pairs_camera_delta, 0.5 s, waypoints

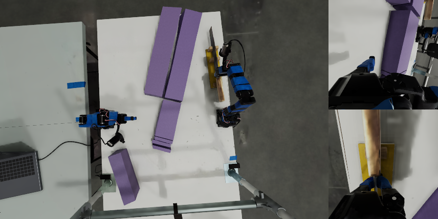R 287 -194 694, -1 -4 100, -99 12 -1, 2. L -146 46 635, 78 2 63, 63 -7 -78, 111. Camera 717, 0 -7 -100

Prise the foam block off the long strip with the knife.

R: position x=-2 y=-4 z=-71 rotation rx=+0.7 ry=-0.1 rz=+0.0 grip=-2
